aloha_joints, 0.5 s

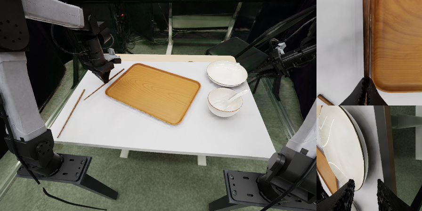R joints -26 140 115 -76 -44 -16, 439 -394 54, 18 69 -71, -19 -68 -71, 29. L joints -8 118 88 -63 0 17, 368 261 42, -6 1 -100, -43 -90 2, 4. Camera -98 -54 465, 62 11 -78, 11 -99 -6
[-0.134, 2.068, 1.531, -1.093, -0.001, 0.305, 0.05, -0.458, 2.448, 2.005, -1.334, -0.765, -0.286, 0.31]

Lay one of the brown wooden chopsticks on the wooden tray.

[-0.379, 1.927, 1.386, -1.032, -0.008, 0.805, 0.00, -0.458, 2.448, 2.005, -1.334, -0.765, -0.286, 0.31]
